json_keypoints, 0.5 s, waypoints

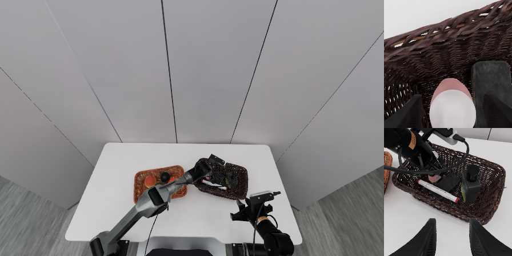R 165 -266 272, 74 17 -65, 22 -98 -1, 32. L 397 -160 81, 38 -24 -89, -53 -85 0, 61. Camera -64 -50 1000, 66 0 -75, 1 -100 1
{"right": {"points": [76.2, -287.1, 349.5, 159.4, -241.0, 271.8, 170.8, -291.8, 271.3]}, "left": {"points": [351.2, -130.7, 188.2, 375.1, -193.9, 81.1, 418.1, -125.6, 80.9]}}

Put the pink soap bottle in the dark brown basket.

{"right": {"points": [76.3, -287.4, 349.7, 159.3, -240.6, 272.1, 171.1, -291.9, 271.6]}, "left": {"points": [340.7, -121.4, 236.9, 363.6, -184.4, 129.3, 407.0, -115.3, 129.0]}}
